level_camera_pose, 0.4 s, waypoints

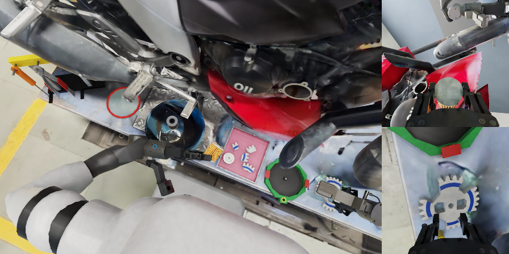R 513 846 12, 9 97 22, 38 -24 89, 35. L 56 674 123, 92 -34 -19, 38 90 24, 43. Camera 904, 0 95 30, 100 0 0
R628712253509597522538476589035 L514668281592466481538590524043

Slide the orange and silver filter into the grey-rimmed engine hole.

R628712253509597522538476589034 L527651285583444493555583488000
